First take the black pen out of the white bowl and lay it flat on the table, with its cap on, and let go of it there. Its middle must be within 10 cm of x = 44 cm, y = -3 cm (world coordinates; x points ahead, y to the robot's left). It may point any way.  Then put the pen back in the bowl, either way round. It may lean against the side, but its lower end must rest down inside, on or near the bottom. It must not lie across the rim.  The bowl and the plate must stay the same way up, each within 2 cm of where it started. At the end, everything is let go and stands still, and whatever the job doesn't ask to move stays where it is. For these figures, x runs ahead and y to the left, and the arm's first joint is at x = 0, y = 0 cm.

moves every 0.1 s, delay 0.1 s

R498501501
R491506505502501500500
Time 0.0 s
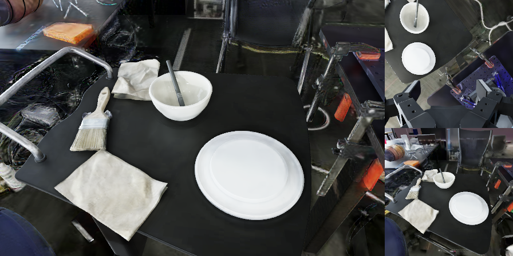C545 R545495357504600500575497566085

R481513510503502500500
R469523516506504500500
R457533521508505501500
R446545525510507501500
R436556526512509502500
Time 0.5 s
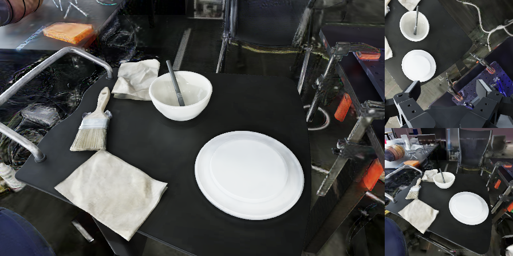C545 R536500361503600505577495564085

R429567525514510503500
R425576521515511504500
R425585516516512505500
R427591510516512507500
R431596504516513508500
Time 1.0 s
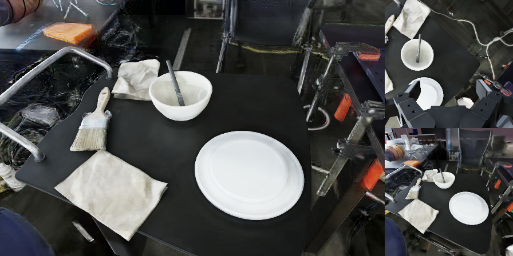C545 R514520369500598520584489553085

R438599498516513510500
R446599492515513511500
R455596487514512512500
R465592483513512512500
R474585481511511512500
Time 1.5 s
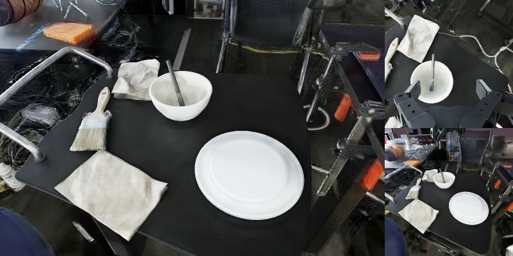C545 R496549368493593536591492540085

R482576481510510511500
R489565482508508510500
R494552484507506508500
R498539488505505506500
R500526492503503503500
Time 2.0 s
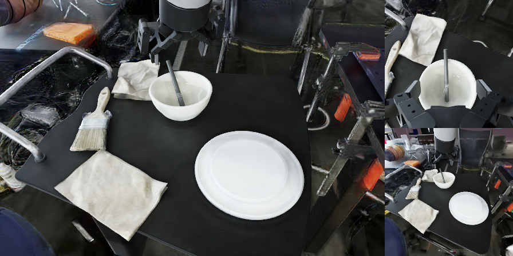C545 R490568363486588545595499531085

R502516495
R503509496
R503506497
R503504498
R503504498
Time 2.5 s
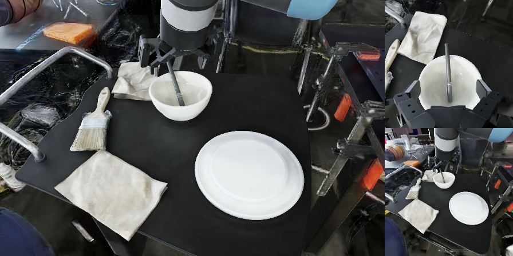C545 R490571362486587547596500529085

R503503499
R502502499
hold
hold
hold
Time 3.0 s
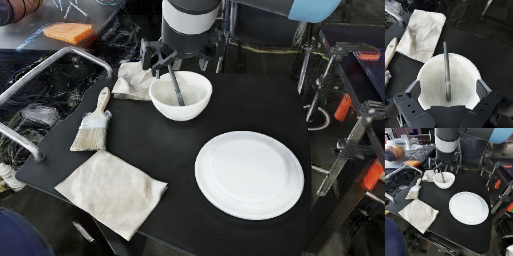C545 R491572362486587547596500529085

hold
R499502502500500501460
R498505504500499501460
R497510506500499500460
R497513509500498500490
R496516510500497500460
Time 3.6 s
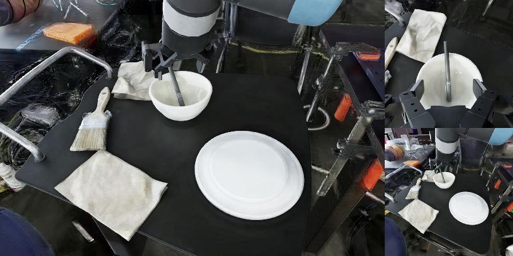C545 R491574362486587547595500530061

R495517511500497500468
R495518512500497500481
R495518512500497500484
R495518512500497500491
R495518512
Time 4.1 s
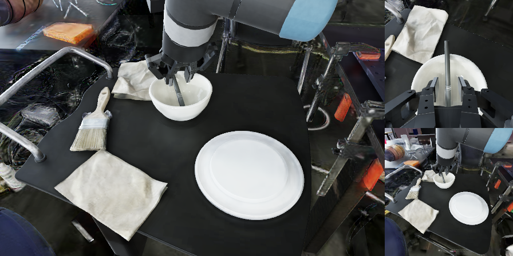C545 R490579365484587546594499533029

R495514510
R496512510
R496511509
R496509508
R496508507
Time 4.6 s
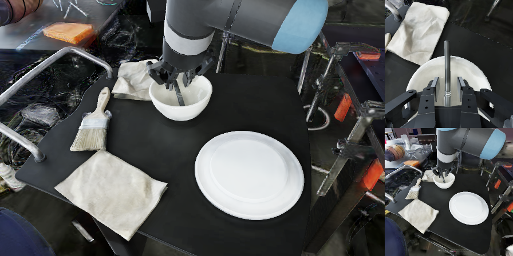C545 R489583367484587546594499535029

R496505506
R497503504
R497501503
R498500503
R498500503
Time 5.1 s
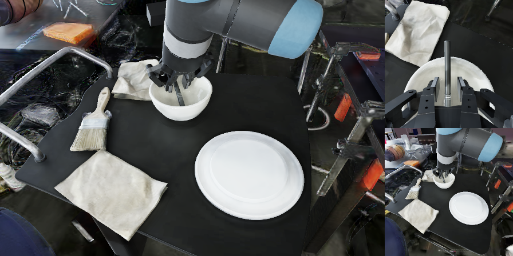C545 R489585368484587546594499535029

R498499503
R498499502500501501471
R499498501500500501471
R499498500500500501471
hold
R501496498499500500481
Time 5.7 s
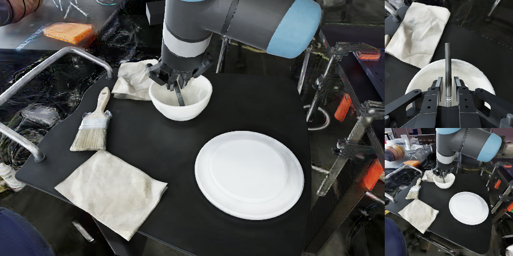C545 R488584369483587546594500534009

R502493497499500500491
R504490496492500497491
R505487495485500494491
R506486495478500492491
R506486495473500490491
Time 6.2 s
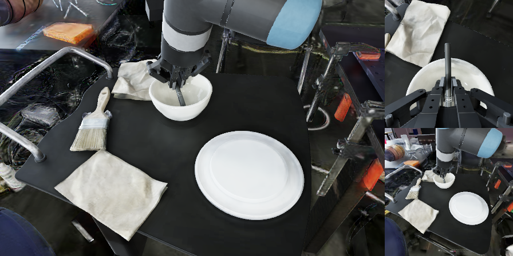C545 R489583368486591539594500534009

R506485496470500489491
R505485496469500489491
R505484497472500490491
R505484498475500491491
R504486499482500494491
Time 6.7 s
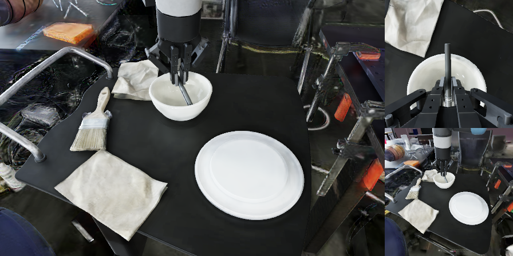C545 R490580367497599510594500535009

R503489499489500496491
R501492499494500498491
R501494499
R500496499
R500496500
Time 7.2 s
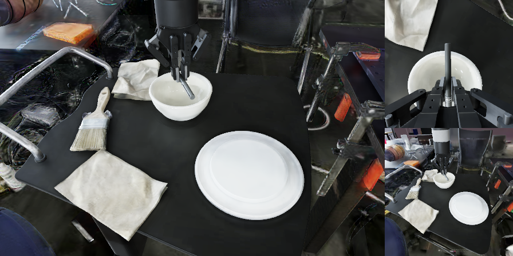C545 R491578367500600500594500534009

R500497500
R500498500
hold
hold
hold
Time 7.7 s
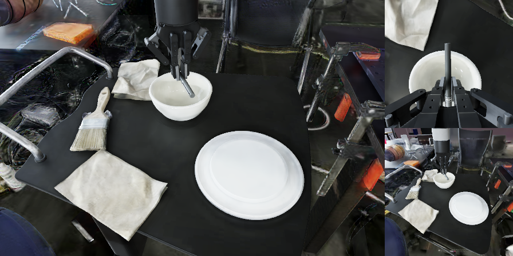C545 R491577367500600500594500535009

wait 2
R504500500
R508500501
R514499502
R518499504
R521499504
R523499505
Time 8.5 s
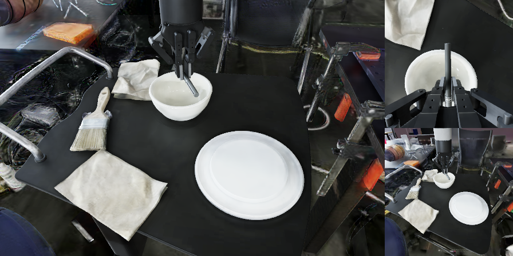C545 R494577367500600500594500535009

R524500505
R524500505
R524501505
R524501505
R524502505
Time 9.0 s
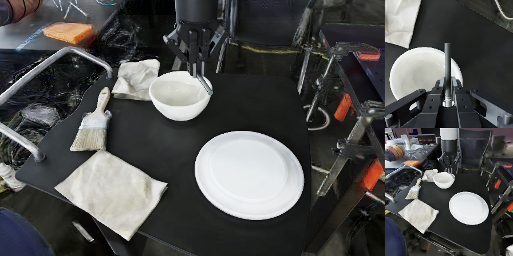C545 R501577369500600500594500535009

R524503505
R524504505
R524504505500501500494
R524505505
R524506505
